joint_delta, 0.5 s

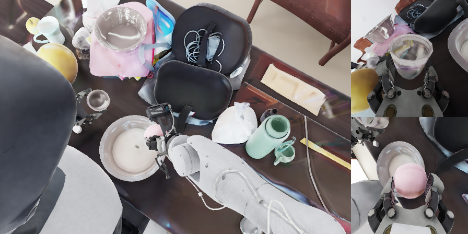R joints -160 48 135 -121 16 8 16, 304 -30 135, 10 61 -79, 78 -53 -32, 82. L joints 128 -82 -92 -110 115 -2 22, 306 232 95, 96 -24 -17, -29 -83 -48, 80. Camera 151 -205 1007, 27 17 -95, 55 -84 0

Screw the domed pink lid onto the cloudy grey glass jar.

R481597563504645590440460 L490508526487570523469459
